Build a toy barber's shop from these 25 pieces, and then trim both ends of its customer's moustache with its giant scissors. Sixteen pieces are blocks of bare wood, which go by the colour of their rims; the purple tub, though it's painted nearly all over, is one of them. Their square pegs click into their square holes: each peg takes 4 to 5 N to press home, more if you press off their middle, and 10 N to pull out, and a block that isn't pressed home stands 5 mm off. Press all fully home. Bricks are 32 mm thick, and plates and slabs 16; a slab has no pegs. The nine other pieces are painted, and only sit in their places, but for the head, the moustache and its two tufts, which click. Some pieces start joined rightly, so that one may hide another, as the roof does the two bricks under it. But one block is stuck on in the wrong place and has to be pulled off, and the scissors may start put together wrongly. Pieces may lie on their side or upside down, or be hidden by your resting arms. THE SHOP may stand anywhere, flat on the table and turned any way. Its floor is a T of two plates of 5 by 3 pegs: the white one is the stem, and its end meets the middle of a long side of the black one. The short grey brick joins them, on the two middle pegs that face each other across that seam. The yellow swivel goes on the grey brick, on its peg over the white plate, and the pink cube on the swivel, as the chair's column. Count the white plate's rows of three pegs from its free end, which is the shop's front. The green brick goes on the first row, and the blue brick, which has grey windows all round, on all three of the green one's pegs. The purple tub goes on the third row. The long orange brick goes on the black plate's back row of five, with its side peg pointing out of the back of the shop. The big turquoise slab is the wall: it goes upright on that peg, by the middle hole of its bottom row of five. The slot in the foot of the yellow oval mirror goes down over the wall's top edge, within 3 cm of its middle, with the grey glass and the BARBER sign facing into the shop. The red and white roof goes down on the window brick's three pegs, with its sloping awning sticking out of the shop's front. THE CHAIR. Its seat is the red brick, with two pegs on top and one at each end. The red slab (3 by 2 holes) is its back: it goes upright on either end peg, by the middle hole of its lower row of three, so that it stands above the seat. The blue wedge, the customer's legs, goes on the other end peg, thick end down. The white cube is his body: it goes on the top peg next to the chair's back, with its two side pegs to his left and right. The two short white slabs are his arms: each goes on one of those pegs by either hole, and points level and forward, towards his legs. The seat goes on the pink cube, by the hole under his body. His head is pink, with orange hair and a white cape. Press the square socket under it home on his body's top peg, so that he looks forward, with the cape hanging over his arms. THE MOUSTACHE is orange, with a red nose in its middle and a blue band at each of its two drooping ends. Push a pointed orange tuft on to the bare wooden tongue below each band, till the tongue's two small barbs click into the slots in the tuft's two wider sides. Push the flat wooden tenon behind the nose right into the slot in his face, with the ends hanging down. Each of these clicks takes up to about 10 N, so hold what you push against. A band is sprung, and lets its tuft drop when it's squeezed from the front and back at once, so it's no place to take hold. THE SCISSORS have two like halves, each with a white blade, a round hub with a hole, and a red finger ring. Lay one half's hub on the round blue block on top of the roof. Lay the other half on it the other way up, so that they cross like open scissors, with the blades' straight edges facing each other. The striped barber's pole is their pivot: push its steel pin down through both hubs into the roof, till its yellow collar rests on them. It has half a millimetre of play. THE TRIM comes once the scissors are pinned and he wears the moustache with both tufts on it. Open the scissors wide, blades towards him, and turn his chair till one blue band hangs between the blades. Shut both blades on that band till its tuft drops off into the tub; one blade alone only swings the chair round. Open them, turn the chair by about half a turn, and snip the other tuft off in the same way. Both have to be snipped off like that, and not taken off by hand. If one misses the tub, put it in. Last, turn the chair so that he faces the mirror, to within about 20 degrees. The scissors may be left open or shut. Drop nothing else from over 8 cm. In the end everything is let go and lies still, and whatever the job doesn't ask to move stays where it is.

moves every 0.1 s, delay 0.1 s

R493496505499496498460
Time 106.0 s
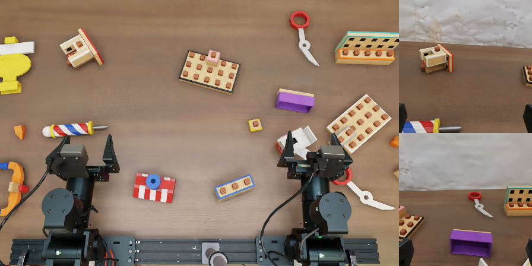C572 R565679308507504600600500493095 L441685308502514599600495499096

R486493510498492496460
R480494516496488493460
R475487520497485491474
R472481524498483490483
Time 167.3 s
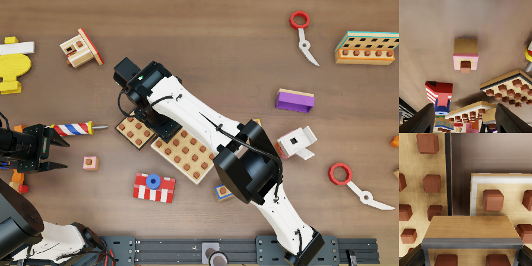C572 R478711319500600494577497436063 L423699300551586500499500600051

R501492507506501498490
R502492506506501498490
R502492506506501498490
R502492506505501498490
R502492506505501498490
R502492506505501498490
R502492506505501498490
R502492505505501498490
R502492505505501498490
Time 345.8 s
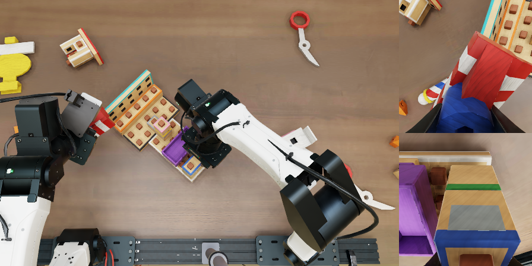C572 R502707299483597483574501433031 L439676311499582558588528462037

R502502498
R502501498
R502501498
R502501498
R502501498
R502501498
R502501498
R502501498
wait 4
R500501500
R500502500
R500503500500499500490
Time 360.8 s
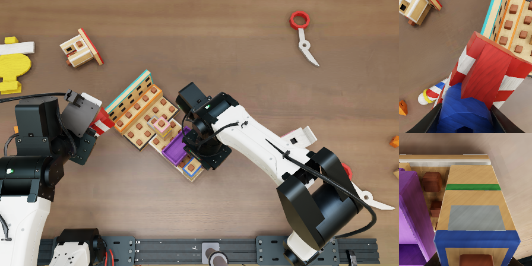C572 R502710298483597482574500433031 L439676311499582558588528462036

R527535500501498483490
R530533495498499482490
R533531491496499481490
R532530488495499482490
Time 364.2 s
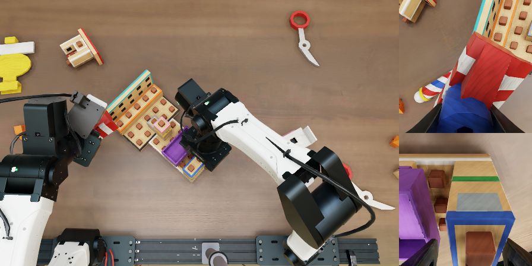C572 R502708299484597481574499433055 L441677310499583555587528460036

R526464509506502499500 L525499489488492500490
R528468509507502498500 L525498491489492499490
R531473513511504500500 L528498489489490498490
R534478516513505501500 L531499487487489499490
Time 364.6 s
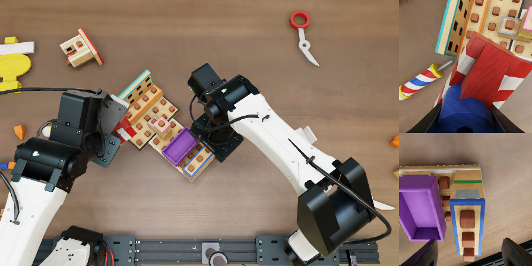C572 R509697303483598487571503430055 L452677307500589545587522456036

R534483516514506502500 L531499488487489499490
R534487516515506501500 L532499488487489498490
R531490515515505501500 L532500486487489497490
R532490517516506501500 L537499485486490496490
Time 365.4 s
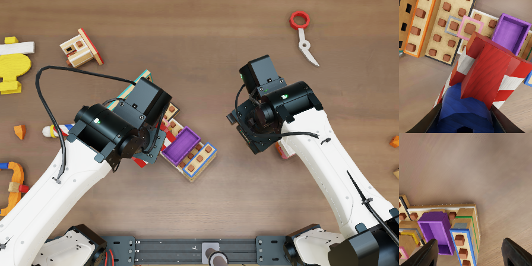C572 R528687310482598512559521422055 L475676303502597525593507463036

R534487511517508499500 L539501486485492498490
R533488510517508498500 L537502483484491499490
R531490509516507498500 L535502483485491499490
R534489508517508497500 L535504483485491499490
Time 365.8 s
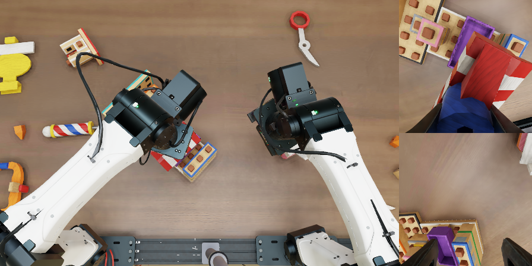C572 R537684312484596525552530420055 L487676302505599516594501466036

R537488508518509497500 L534505483485491500490
R530491507515507497500 L525505485487493501490
R527491507515507496500 L517512487490494503490
R523492507514506496500 L507517488492495505490
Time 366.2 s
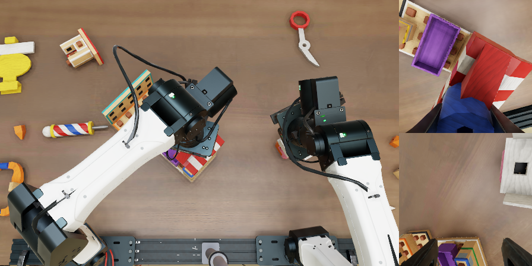C572 R549680311489592538544539419055 L500677301509599506596493472036

R522494506513505496500 L504517490494496505490
R521493506512505496500 L502518491495497506490
R518494506511504496500 L500518492496498506490
R515495506510503496500 L498518492496499506490
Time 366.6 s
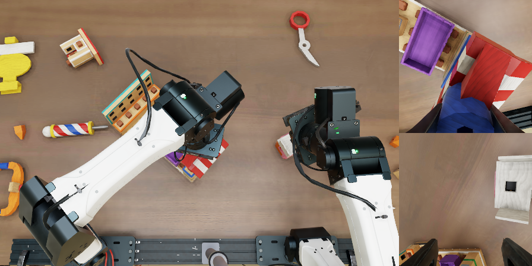C572 R556678310495588547539545420055 L503680300507600503597493476036

R514495506509503497500 L497518493496499506490
R510496507508502497500 L496515493496499506490
R510497507508502497500 L496512493496499506490
R510497506508502497500 L495510493496499505490
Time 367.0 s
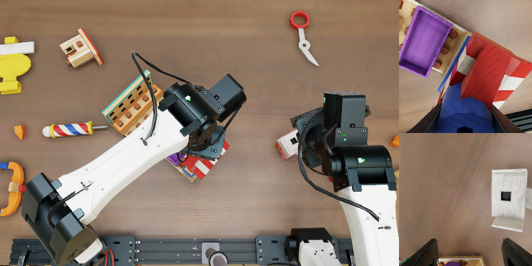C572 R559677310499586551537547420055 L504683300507600502597494477036

R511496505509502497500 L495509492497500505490
R510495506509502497500 L494508492496500506490
R507497507507501497500 L494507491496500506490
R505498508506500497500 L494507492497500506490
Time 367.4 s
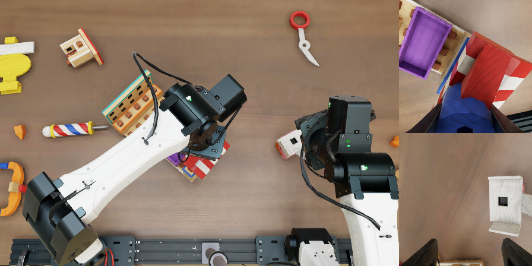C572 R561676309501585553535550421055 L504684300507600502597494477036

R504499509505500498500 L495506492497500505490
R503499508505500498500 L495507492497500505490
R503499508505500498500 L494507492497499505490
R503499508505500498500 L494507492497499505490
R502499508505500498500 L494506492496500506490
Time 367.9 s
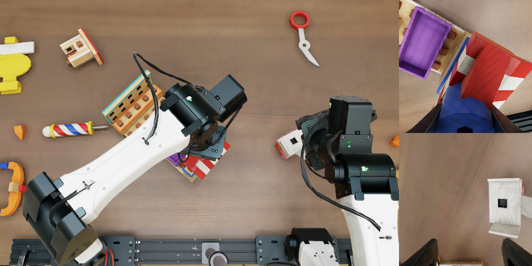C572 R562676309502584554535550421055 L504684300507600502597494477036

R502499508505500499500 L494506492496500506490
R502499508505499499500 L494506492497500505490
R502499508505500499500 L495505493497500505490
R502499508505499499500 L495505492497500505490
R501499508505499499500 L494505492497500505490
R501499508505499499500 L495505492497500505490
R501499508505499499500 L496507494498500505490
R501499508505499499500 L497509495498501505490
R501499508505499499500 L496511494498501506490
R501498508505500499500 L494513493498501507490
R501497506504500499500 L493515491497502508490
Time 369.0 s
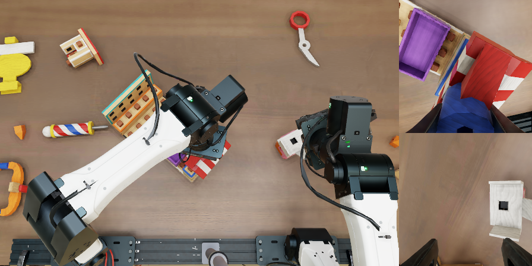C572 R562677310502584555536550421055 L505684300507600503597494477036

R501497504503500499500 L492516491497502509490
R501498502 L492516491497502509490
R501498501 L491516491497501509490
L491515491497501509490
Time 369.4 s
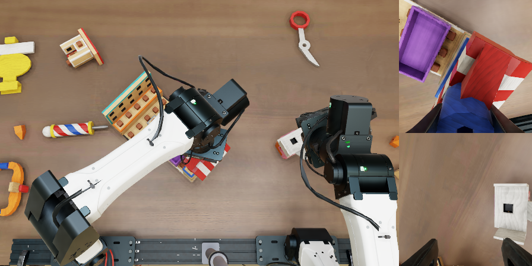C572 R562676311502583556536552423055 L505686300505600503597495476036

L491515491497502510490
L491513492497501509490
L491511492497501508490
L491509492497501507490
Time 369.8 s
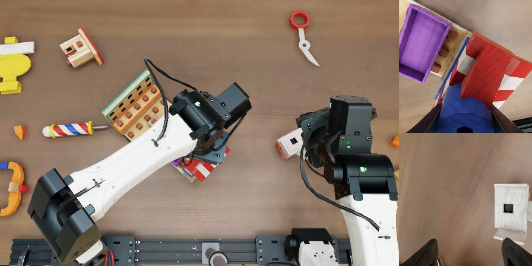C572 R562676311502582557536552423055 L505688299503600503597498475036

L491508493497501507490
L491508493497500507490
L491508493497500507490
L492508493497500507490
L492508493497501507490
L492507493497501507490
L491507493497500507490
L492507493497500507490
L492507492497501507490
L492507492497500506490
L493508495498501506490
L494508496498501506490
L494508496498501506490
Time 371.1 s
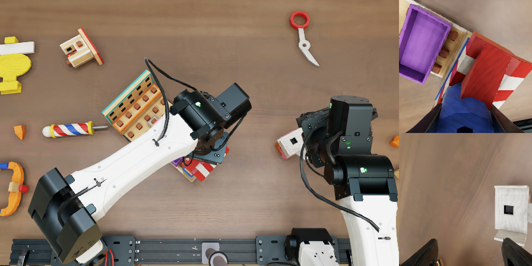C572 R563676311503582557536552423055 L505689300503600503597498475036

L493508495498500506490
L493508495498500506490
L492508494498500506490
L492508494497501506490
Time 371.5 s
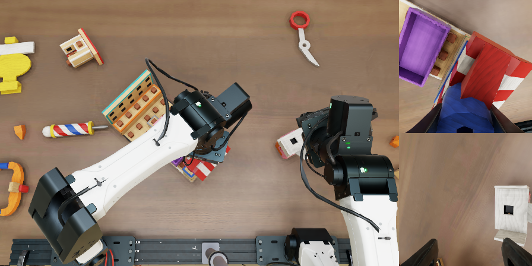C572 R563676311503582557536552423055 L505689300503600504597498475036

L491508493497501507490
L491507493497501507490
L491507493497500507490
L491507493497500507490
L491507493497500506490
L491507493497501507490
L491507493497501507490
L491507493497501507490
L492507494498500506490
L493508496498500505490
L494507495498500505490
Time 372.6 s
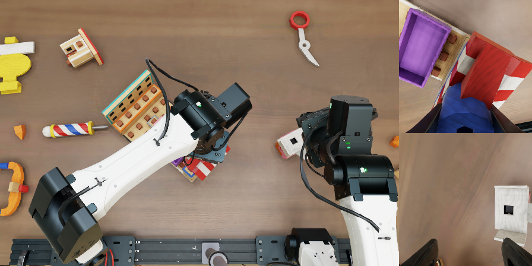C572 R563676311503582557536552423055 L505689300503600504597498475036

L495507495498501504490
L495506496498501504490
L495506495498501504490
L495506495498500504490
L495506495498500504490
L495506495498500504490
L495506495498501504490
L495506495498501504490
L495505496498501504490
L496504496498501504490
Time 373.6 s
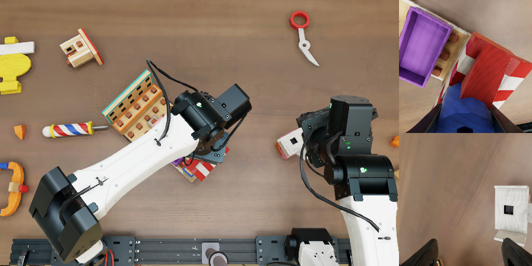C572 R563676311503582557536552423055 L505690300502600504597499475036

L496504496498500503490
L496503496499500503490
L496502496499500503490
L496502496499501503490
L496502496499501503490
L496502496499501503490
L496502496499500503490
L496502496499500503490
L496502496498500503490
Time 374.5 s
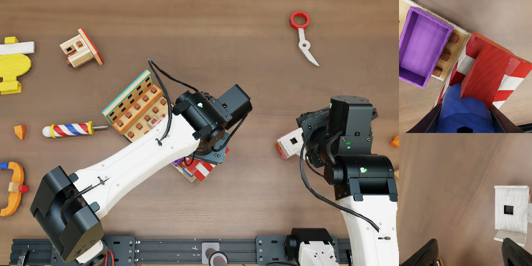C572 R563676311503582557536552423055 L505691300501600504597500474036

L496502496498500502490
L496502496
L496502497
L496502497
L496503496
L496504496
L496505495498500503490
L496505495498500503490
L495506495498501503490
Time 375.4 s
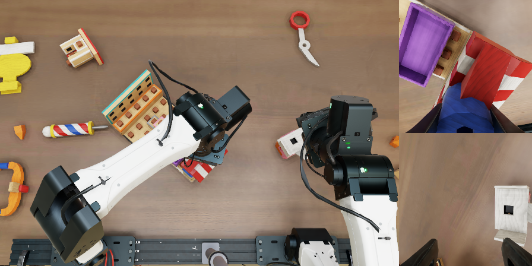C572 R563676311503582557536552423055 L504691299500600503597501474036

L494507494498501503490
L495506495498500503490
L497503497
L499501498
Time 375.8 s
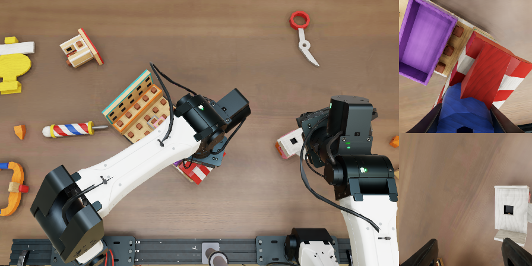C572 R563676311503582557536552423055 L503693298498600501597502474036

L499501498
L499501498
L499501498
L499501498
L498501499
L498501499
L498500499
L498500499
L498500499
L498500499
hold
L499501500
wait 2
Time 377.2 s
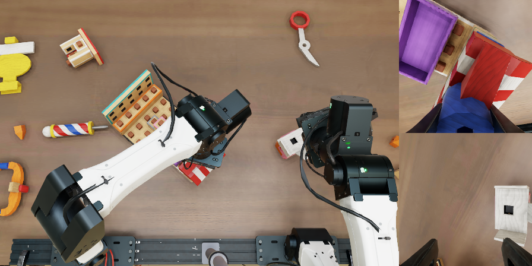C572 R563676311503582557536552423055 L503693298497600501596503474036

L500502501
L500504501
L500506501
L501508501
L500509501
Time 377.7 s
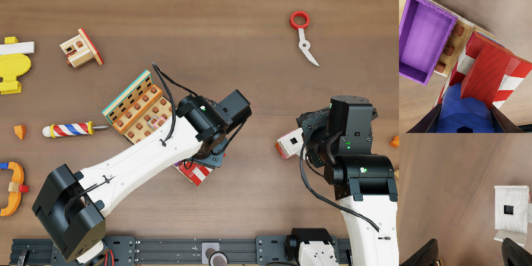C572 R563676311503582557536552423055 L503694298497600501596503474036

L500510500
L499509500
L499507500
L499504500
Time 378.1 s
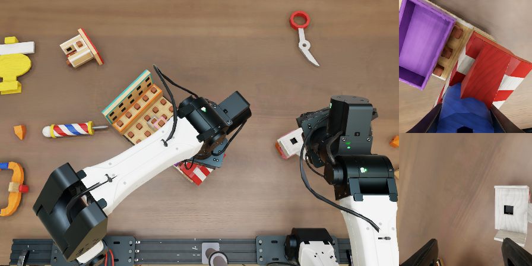C572 R563676311503582557536552423055 L504696298497600501596503474036

L499504499
L499504499
L499504499
L499504499
L498503499
L498503499
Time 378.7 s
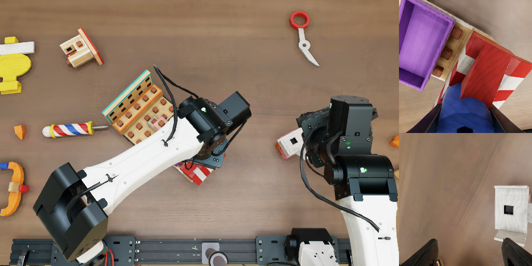C572 R563676311503582557536552423055 L504696298498600501596503474036

L498501499
L499501499
L498501499
L498501499
L498501499
L499501499
hold
L499501499
hold
L498501499
R500500500500500500512 L499501499500500501529
R500500500500500500512 L499501498499500501529
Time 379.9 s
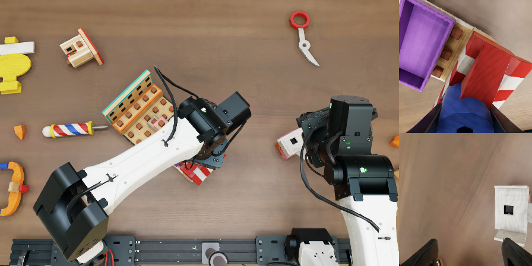C572 R563676311503582557536552423055 L504696298498600501596503474036

R500500500500500500507 L499500498499500501521
hold
R506508497497499501500 L499485498
R513516493493497502500 L498470496
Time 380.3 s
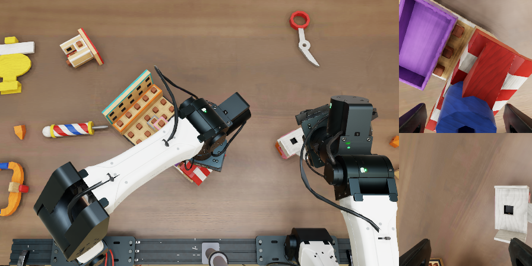C572 R563676311503582557537552423066 L503697298496600500596504474064

R516521491491496503500 L498459496
R521518492491494502500 L491457506503498498500
R525514493491492501500 L480460513504496499500
R527509495493492500500 L475464518504495499500
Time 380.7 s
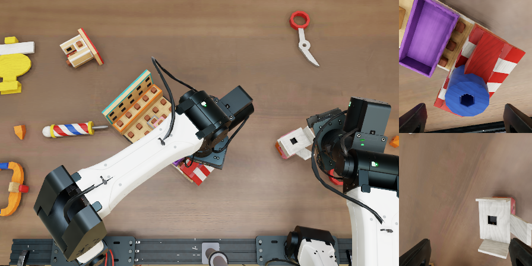C572 R569680310502585552535548420066 L503689298496600500596504474064

R528508494493491499500 L472468529508493498500
R528506495494491499500 L474472535511493496500
R531507495493491499500 L475476539513493496500
R521505496495492500500 L483479532512495495500
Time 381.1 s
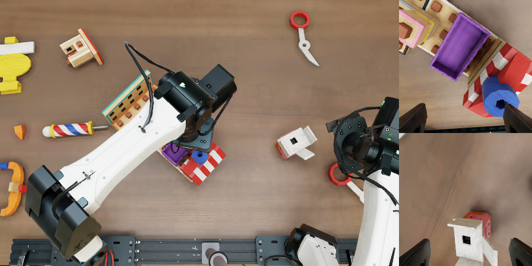C572 R582685307502590544537540416066 L494683306494600503599506484064

R522506496495492500500 L482479533513495496500
R525507494494492500500 L479478534513495496500
R533509494493493500500 L472476539513493497500
R524507495494494500500 L478477532512495497500
